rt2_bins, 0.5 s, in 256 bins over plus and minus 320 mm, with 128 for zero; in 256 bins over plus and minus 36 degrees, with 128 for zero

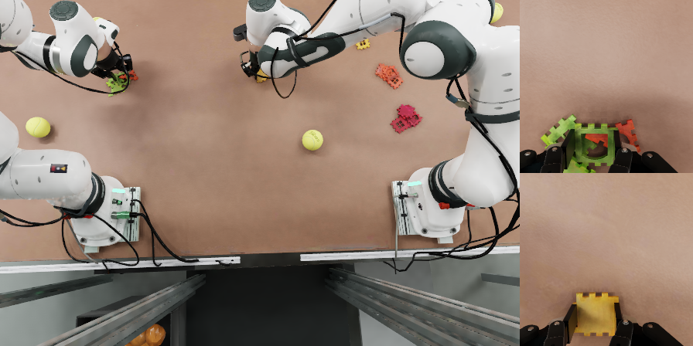R 434 4 13, 1 1 -100, 42 -91 0, 44. L 438 501 16, 6 2 -100, 29 -96 0, 44. Camera -168 23 1052, 22 -1 -97, -3 -100 0

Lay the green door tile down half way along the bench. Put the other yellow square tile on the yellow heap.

0 128 128 128 128 127 128 244 128 128 128 128 130 128 244
